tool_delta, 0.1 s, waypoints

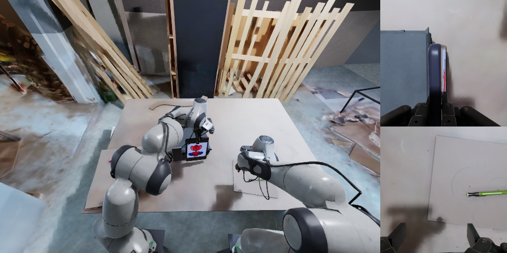R 379 928 443, 0 100 0, 100 0 -3, 88. L 66 858 635, 0 100 -7, 13 -7 -99, 14. Camera 1109, 1 74 67, 100 -2 0

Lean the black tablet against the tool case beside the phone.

R500500500500500499500 L504467514499501500486
